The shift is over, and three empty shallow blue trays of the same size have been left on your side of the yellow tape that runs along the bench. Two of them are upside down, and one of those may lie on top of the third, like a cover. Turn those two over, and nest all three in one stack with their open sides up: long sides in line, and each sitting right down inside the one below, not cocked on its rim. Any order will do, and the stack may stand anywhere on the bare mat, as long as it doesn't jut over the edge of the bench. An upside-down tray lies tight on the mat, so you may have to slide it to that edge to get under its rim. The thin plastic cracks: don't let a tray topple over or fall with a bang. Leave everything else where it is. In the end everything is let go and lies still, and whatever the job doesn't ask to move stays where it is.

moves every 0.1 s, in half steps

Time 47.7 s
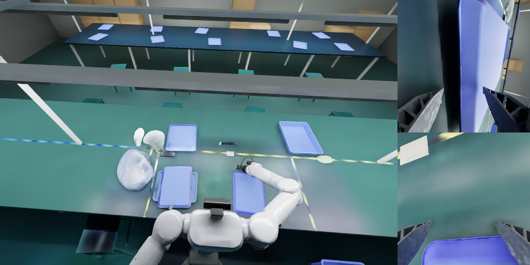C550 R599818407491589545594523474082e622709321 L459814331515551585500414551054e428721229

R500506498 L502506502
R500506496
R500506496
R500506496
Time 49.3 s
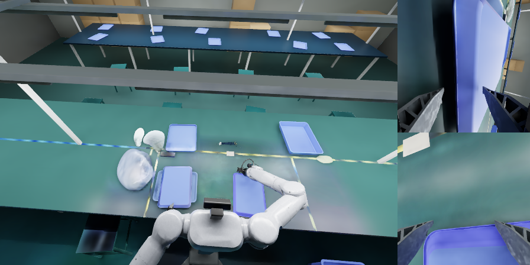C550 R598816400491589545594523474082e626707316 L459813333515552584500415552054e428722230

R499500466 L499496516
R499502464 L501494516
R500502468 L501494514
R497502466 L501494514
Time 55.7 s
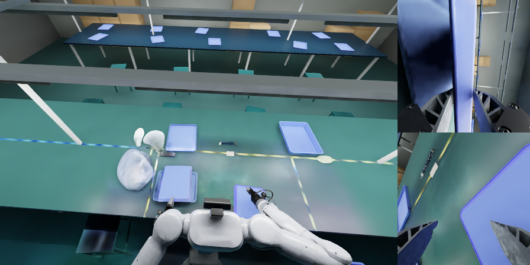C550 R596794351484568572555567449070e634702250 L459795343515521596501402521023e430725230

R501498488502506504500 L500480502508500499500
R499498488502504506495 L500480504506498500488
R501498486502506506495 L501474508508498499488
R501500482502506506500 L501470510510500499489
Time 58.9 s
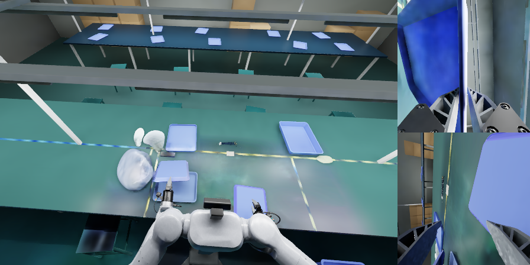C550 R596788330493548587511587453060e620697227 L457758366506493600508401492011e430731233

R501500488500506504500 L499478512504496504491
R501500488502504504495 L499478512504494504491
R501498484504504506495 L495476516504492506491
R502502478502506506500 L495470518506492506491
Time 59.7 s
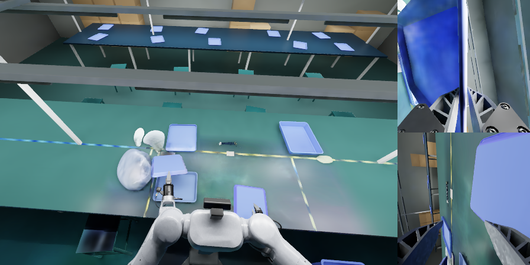C550 R596787323496543590500590457056e615696223 L454750372495489599517402490011e430737237

R503504480502504504500 L497472518504492506491
R502506478502504502500 L497472518504492506491
R502506476502504502500 L499468518506492506491
R502504478 L495470518505492508491
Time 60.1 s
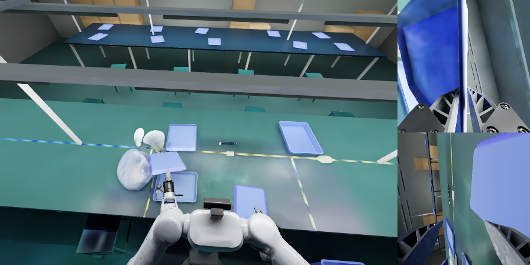C550 R596787319498541591497591459056e613696221 L452745376488488599522403490011e430741240

R500504478502502502500 L497470518505492508491
R500504478502504504500 L497470518507492508491
R502506478 L499472518506494506491
R502506478502502502500 L497472518504492506491
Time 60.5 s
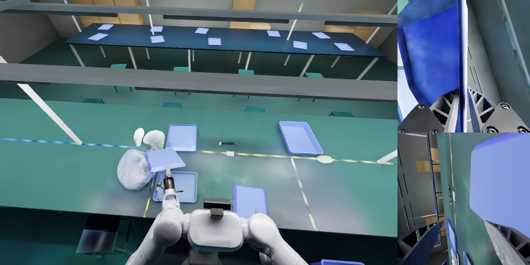C550 R596787316499539592495592461056e612695220 L451741379484485598527404490011e429744244

R500508474504500500500 L495472518504492506491
R500510474 L497468518506492506491
R502508474502502500500 L495470518507492508491
R502508474 L497470520505492508491
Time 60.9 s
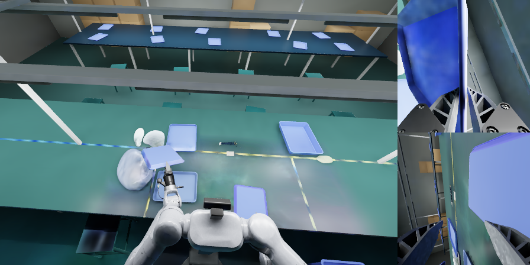C550 R596788310500537593495593463056e610695219 L450736383477482596533406491011e430749250

R500510474502500500500 L496472520505492508491e522532522
R500508476504500500500 L497472516506494506491e527532518
R500508474 L491476515504490504491
R500508472502500500500 L493474519504490506491
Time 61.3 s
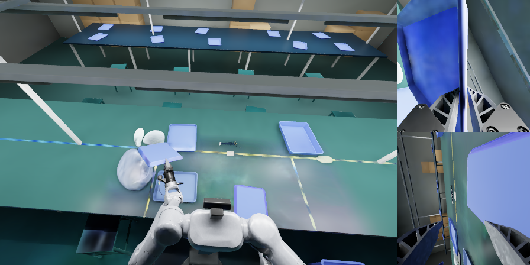C550 R596789305500534594495594466056e608696218 L449732387472480594538408491011e433754255

R502508470504500500500 L495472518506492506491
R502510470 L495472518504492506491
R500510472502500500500 L493472519504490506491e524526528
R500510472504500500500 L495472518506492506491e528528528
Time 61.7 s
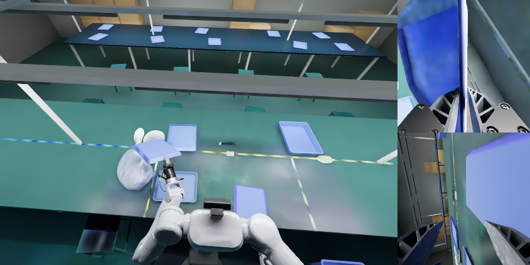C550 R596790299500532595495595468056e607696216 L447727391468476591543410492011e435758261

R502510472 L493476517504492506491
R502512474502500498500 L495476516504492506491
R500512474504500498500 L495474518504490506491
R500514474 L495474518504490506491
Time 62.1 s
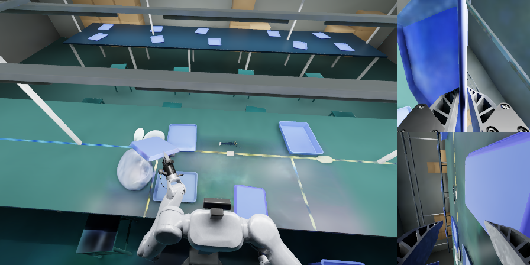C550 R597792295501530596496595471056e605698215 L446724394463473589547412493011e438762267

R500514474502502500500 L495472518504492506491
R500514474 L495474518505492508491
R498514474504500500500 L495472518505492508491
R498512478 L497476518504492506491
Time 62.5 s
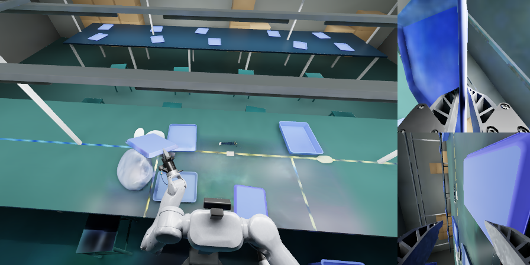C550 R596794289501527596496596473056e603701214 L444719398459470586552415495011e440764274

R501518484 L497474518504492506491
R499522486 L495476518502492506491
R499522488 L495472518504492506491
R499522490502500500500 L495474518504492506491
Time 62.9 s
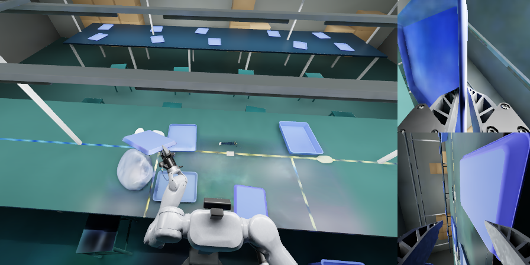C550 R597798286501527596496596473056e602705213 L443714402455466582556417497011e443766281

R499522490 L497474518505490508491
R499522490 L497476516505492508491
R499520490 L497478516504494504491
R500514494 L499484510502494504491
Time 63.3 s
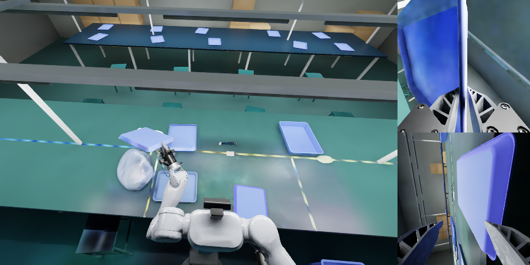C550 R597802284502526596496596474056e601709213 L441710405451462579560420499011e444767287

R498514496 L501484510502496504491
R498518498 L499484512502496504491
R500518498 L499484510502494504491
R500516498 L499486510502496504491
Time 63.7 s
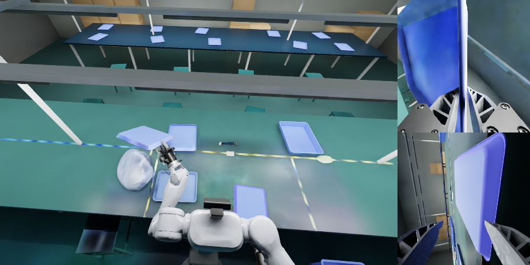C550 R597805284502526596496596474056e600711213 L441708406449461577562421500011e446767291

R498516498 L501486510502496504491
R498514498 L501486508502496504491
R498512500 L501488508
R498512498 L500488506502498502491
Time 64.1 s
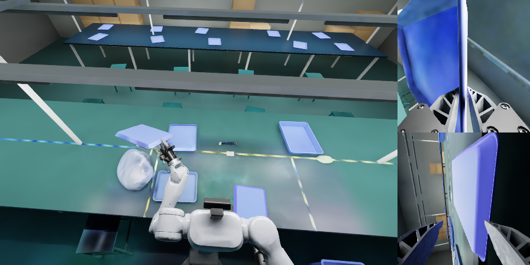C550 R597807283502526596496596474056e599714213 L440706408448459575563422501011e446767294

R498512498 L500488506502496504491
R498510498 L500490506
R500508500 L500492506
R500510500 L500492504502498502491
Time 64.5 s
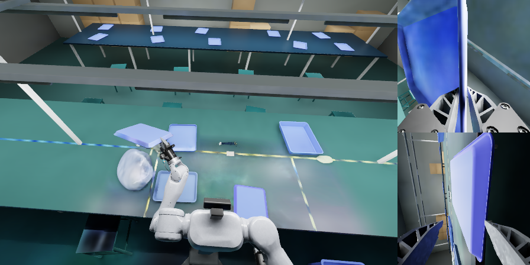C550 R597809283502526596496596474056e599716214 L440704409447458574564423502011e447767296

R498510498 L500490504
R498508498 L500490506502498502491
R498508498 L502490506502496504491
R498510500 L502492506
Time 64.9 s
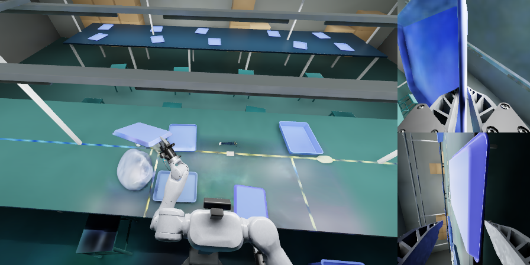C550 R596811283502526596496596474056e598717214 L439703410446456572566425503011e448766298

R498510500 L502492506
R498510500 L500492504500498502491
R498508498 L500492504
R500506498 L502494502
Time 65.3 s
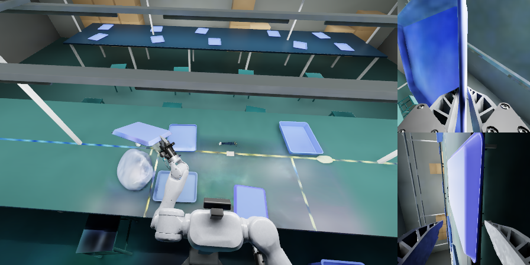C550 R596812283502526596496596474056e598719214 L439702411446456572566425504011e448766299

R500502500e490506497 L502496502
Re490504497 L502496502
L504496500
L504496500
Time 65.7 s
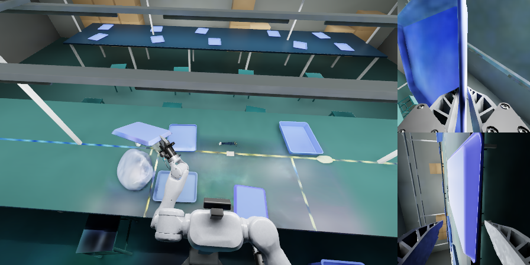C550 R596812283501526596496596474056e597719213 L439702411446456572566425504011e448766299

L504496500
L502496500
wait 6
L496504498500498504491e498500498
L486518497495492510491e487498489
L468542496488486521491e470494476
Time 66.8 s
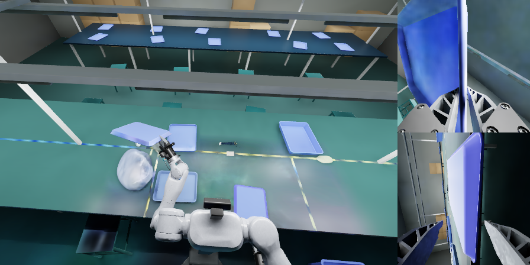C550 R596812283501526596496596474056e597719213 L439702411446454571569427505011e447766299

L453558493480480534491e453490463
L441570488475474544491e440482452
L433576483472472554491e428472445
L428578477469472566491e419460440
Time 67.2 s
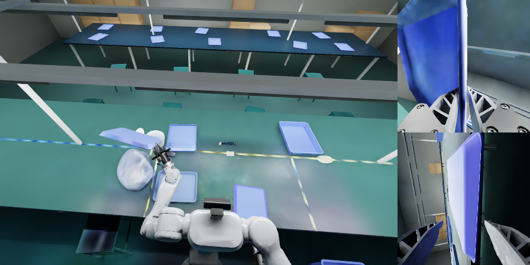C550 R596812283501526596496596474056e597719213 L427716408451447569587461531011e434761289

L428578471467472575491e415446438
L432574469466476583491e411432440
L439570468467482591491e412416446
L450566470467490597491e415402458
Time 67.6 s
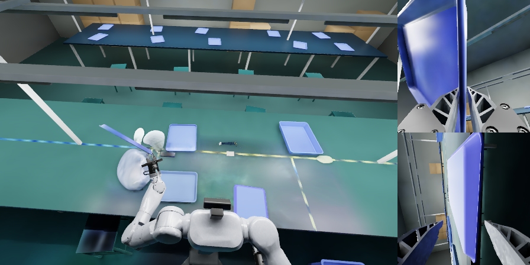C550 R596812283501526596496596474056e597719213 L415730402477440576585526546011e417747278

L464568475465498599491e420390472
L476568478468506603491e429382489
L490574479468516603491e439380511
L501582480467526599491e450380530
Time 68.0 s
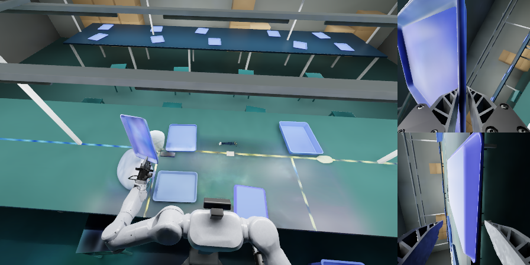C550 R596812283501526596496596474056e597719213 L413743398519455587550581531011e404727276

L510590479467536595491e464386549
L514598475469542591491e477396566
L516602471468548583491e490410579
L516604467467552575491e503426588
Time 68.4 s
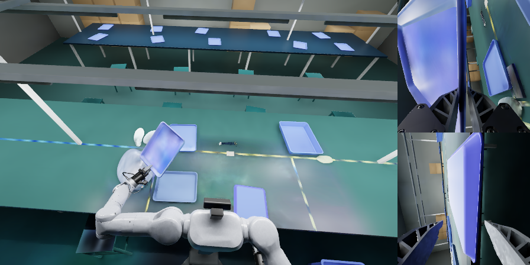C550 R596812283501526596496596474056e597719213 L418767391565510576485599500011e399705290

L515600465469554566491e513444595
L515596461470556558491e521462595
L513588459472554548491e527478590
L511582461475550540491e530490584
